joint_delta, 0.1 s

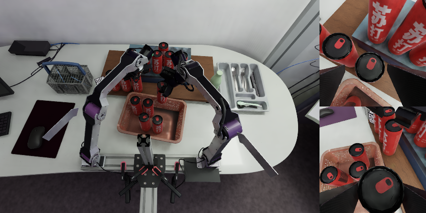R joints 27 96 89 -55 -22 -35, 328 -56 236, 21 52 -83, 92 -38 -1, 55. L joints -34 122 122 -75 -26 -56, 424 95 216, 45 23 -87, 44 -90 -1, 69. Camera -158 -47 940, 47 0 -88, 1 -100 0

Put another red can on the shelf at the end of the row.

R504522527502507518459 L509341306592523605505
